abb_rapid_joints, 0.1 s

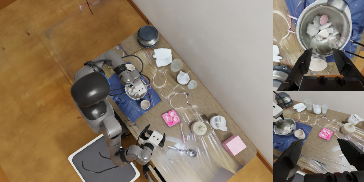R joints 13 -35 -69 -50 13 75 84, 163 -273 205, 75 32 -58, 37 -93 -3, 82. L joints -89 26 -78 -14 -8 90 -67, 232 13 92, -2 1 -100, -100 10 2, 50. Camera 81 -214 1182, 12 17 -98, 80 -60 0
T_ROB_R: MoveAbsJ [13.0,-35.1,-69.2,-49.5,13.4,75.4,83.7], vmax, fine, tool0;
T_ROB_R: g_MoveTo 81.8;
T_ROB_L: MoveAbsJ [-88.7,25.8,-78.1,-14.0,-8.3,90.5,-67.3], vmax, fine, tool0;
T_ROB_L: g_MoveTo 49.5;

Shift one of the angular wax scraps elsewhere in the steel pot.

T_ROB_L: MoveAbsJ [-88.9,21.5,-77.1,-10.9,-8.2,93.8,-66.6], vmax, fine, tool0;
T_ROB_L: g_MoveTo 49.9;
